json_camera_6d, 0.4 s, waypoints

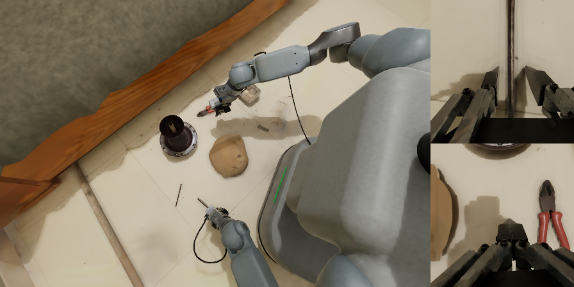R 7 -143 1046, -32 42 85, -46 -85 25, 0. L -6 338 987, -26 6 96, 63 -75 22, 34. Camera 1056, 0 -29 -96
{"right": {"position": [0.007, -0.143, 1.046], "rotation": [-0.827, 0.311, -0.468, -0.462, -0.850, 0.252], "gripper": 0.000}, "left": {"position": [-0.006, 0.338, 0.987], "rotation": [-0.731, -0.664, -0.157, 0.630, -0.745, 0.218], "gripper": 0.034}}

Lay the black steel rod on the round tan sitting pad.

{"right": {"position": [0.001, -0.164, 1.056], "rotation": [-0.828, 0.311, -0.467, -0.462, -0.850, 0.253], "gripper": 0.041}, "left": {"position": [-0.009, 0.337, 0.989], "rotation": [-0.731, -0.665, -0.156, 0.631, -0.744, 0.218], "gripper": 0.029}}
